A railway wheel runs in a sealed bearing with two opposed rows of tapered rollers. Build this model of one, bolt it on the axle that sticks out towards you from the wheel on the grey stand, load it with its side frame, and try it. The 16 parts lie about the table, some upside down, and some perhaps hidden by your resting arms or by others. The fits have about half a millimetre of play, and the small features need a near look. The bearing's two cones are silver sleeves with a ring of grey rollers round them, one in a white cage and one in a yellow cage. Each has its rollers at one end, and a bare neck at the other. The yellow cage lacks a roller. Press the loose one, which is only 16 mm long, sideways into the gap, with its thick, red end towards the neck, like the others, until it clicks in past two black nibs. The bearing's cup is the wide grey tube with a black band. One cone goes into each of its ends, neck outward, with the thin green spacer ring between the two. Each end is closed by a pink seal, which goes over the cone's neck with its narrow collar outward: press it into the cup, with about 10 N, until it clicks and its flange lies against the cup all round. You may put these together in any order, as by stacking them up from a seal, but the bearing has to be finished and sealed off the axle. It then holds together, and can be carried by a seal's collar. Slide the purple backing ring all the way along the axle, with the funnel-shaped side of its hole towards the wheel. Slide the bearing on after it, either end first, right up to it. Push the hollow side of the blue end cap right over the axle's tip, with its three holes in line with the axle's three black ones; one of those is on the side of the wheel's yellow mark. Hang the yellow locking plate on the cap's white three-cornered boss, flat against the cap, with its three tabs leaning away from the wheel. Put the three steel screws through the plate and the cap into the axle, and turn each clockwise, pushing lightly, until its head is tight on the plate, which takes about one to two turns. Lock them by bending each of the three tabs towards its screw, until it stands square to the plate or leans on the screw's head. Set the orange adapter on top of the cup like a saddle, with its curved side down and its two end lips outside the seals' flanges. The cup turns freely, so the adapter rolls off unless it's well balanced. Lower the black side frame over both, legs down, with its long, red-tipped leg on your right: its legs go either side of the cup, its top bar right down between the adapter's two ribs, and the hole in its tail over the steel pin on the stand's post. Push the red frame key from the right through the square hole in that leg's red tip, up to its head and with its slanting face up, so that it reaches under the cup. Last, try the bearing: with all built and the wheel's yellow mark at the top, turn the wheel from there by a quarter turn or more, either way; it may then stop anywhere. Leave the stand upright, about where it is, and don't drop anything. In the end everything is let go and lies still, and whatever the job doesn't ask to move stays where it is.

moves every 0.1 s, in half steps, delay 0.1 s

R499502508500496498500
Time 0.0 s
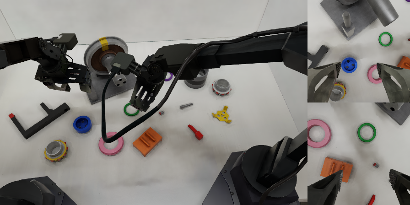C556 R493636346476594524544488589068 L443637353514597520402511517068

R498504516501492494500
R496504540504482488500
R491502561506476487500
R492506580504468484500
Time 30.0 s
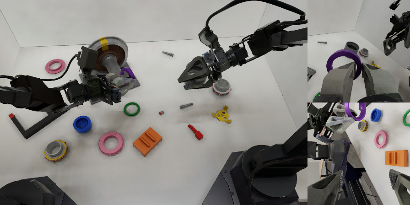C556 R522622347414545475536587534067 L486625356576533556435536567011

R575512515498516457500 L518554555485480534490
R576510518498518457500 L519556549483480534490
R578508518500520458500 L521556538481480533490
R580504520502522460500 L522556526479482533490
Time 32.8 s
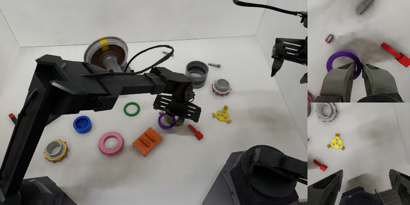C556 R590615347503599515595502468067 L517672343496600498407497535010

R520490513505508495500 L521496493496504501491
R518490513505506495500 L521494493
R514490514505506497500 L517492496
R510494516 L514488500
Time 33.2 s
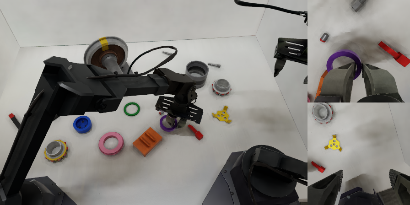C556 R592614347506599515594500465067 L519673341495600495407497536010

R508494515 L512488500
R509494518 L512488502
R508494515 L510490502
R506498511 L506494501
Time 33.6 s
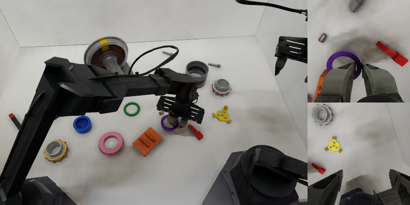C556 R592613347506599516593500465067 L520672341495600495407497537010

R505500507 L502496500
R501500506 L502496500
L502496502
L502496502
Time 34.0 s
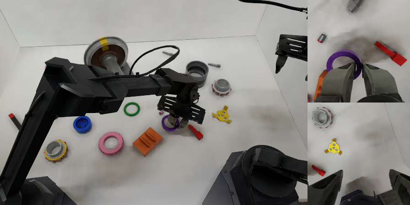C556 R593613349506598516593500464067 L520672341495600495407497537010

L500496502
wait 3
L502496502
hold
L500508500
L502518500
L500526500
L496530497
L495534495
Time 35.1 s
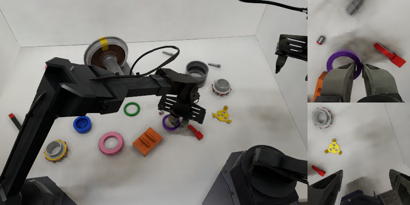C556 R593613349506598516593500463067 L521673342496600496407498537010

L494534497
L495532495
L494526497
L494526497
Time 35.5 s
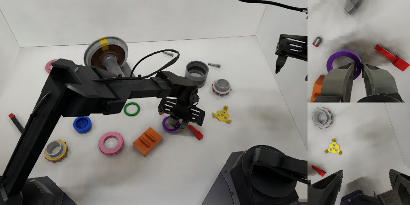C556 R593613349506598516593500463067 L521676342496600496407498537010

L494528497
L495524495
L494520497
L495516495
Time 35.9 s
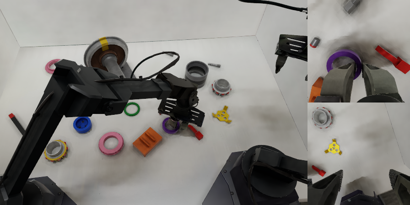C556 R593613349506598516593500464067 L521677342496600496407498537010

L494516497
L493516495
L495516495
L494512497
L496506497
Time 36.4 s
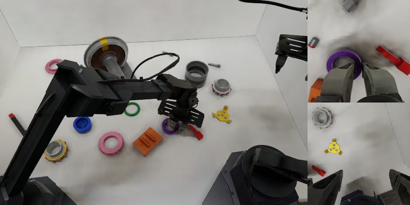C556 R593613349506598516593500464067 L521679341496600496407497537010

L498504500
L498504500
L498504500
L496506497
L498504500
L498504500
L498504500
L498504500
L496504499
L498504500
L498504500500500502514
L496506499500500502509
L498504500500500502506
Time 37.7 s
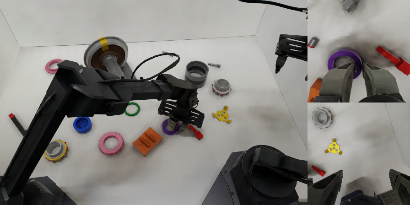C556 R593613349506598516593500464067 L521679341495600496407497538015

L496504497
L494506497
L496504499
L496492499
L496478499
L498454500
L499430504
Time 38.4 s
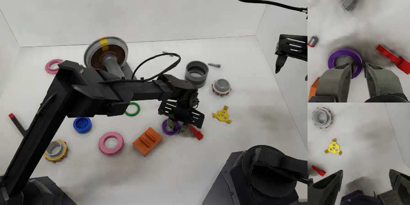C556 R593613349506598516593500464067 L520678340493600495408496538019

L505424505
L509428509503498494500
L509446507503500494500
L511460510503498494500
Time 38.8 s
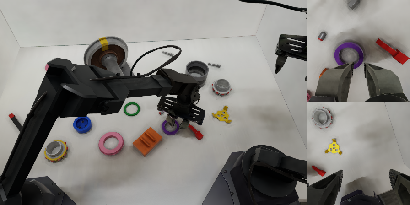C556 R593613349506598516593500464067 L520671340493600494408495538019

L509470509503500494500
L509470509505500495500
L509472507505500495500
L507472509
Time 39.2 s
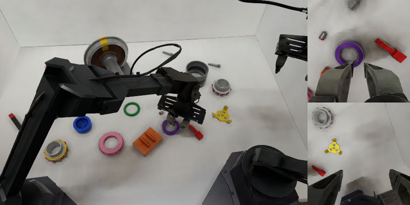C556 R593613349506598516593500464067 L520670340493600494408496538019

L505480505
L502490502
L500496502
hold
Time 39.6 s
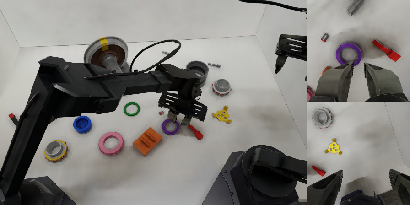C556 R593613349506598516593500464067 L521667341495600496408497538019

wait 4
R505508507501496496500 L489494506500498500500
R508518513501494492500 L480488511
R510536528504486486500 L460476526500494500500
R511552534502482484500 L446470536500492498500
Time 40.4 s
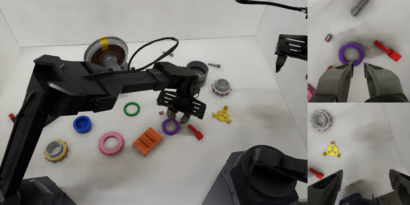C556 R595615351510598519594496466067 L518665343496600496407498536019

R510548528500484486500 L450474533500492498500
R506548527500482486500 L445476528500494498500
R502552529502478486500 L443472526500494498500
R501556533502474484500 L435468527500492498500
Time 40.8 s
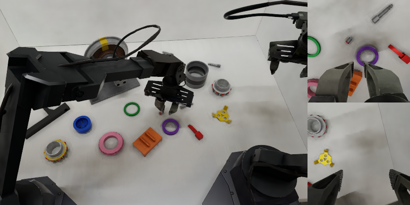C556 R596622357516596522596490475067 L510660349497600497405498532019

R499538520502482488500 L454480521
R495536519502482490500 L451482517500494500500
R491544521503478490500 L445480514500496500500
R488550526504474488500 L434472518502494498500
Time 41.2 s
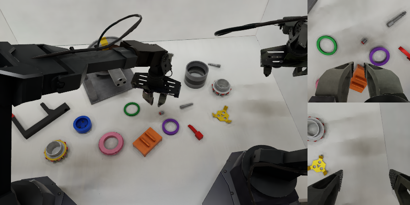C556 R596628362520594527598483486067 L500655353499600498404499528019

R489536517502480490500 L451482517502494498500
R486534514501480492500 L448484512500494500500
R481540517503476492500 L440482509500494500500
R477546521505472493500 L429476512502494498500
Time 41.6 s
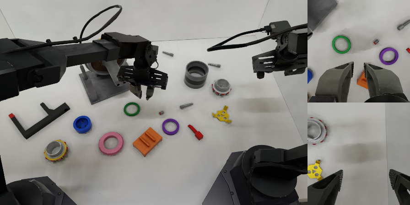C556 R594634367522592532598478497067 L491650357500600499403500524019

R482534511503480494500 L446486510500494500500
R478532509503480494500 L447488504500494500500
R472536510503476494500 L439486499500494500500
R464544513503472494500 L427480501502492498500
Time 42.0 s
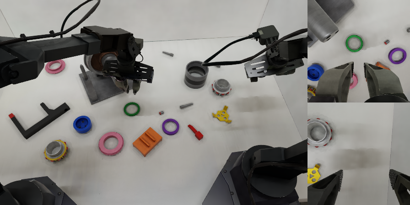C556 R590641371520590539596474512067 L479645358501600501402501520019

R475532506503480496500 L445490504500492500500
R471530504502480498500 L446492498500494500500
R465534503502478500500 L441492491500494500500
R457540504504472499500 L427484491502492500500
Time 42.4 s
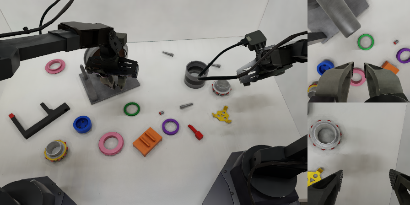C556 R585646373516589543593472523067 L469641359502600504401501516019

R470530499502480498500 L444494496500494500500
R466530495502480500500 L445496490498494500500
R460532494502476502500 L438496482498494500500
R450538494504472503500 L426490481500490500500
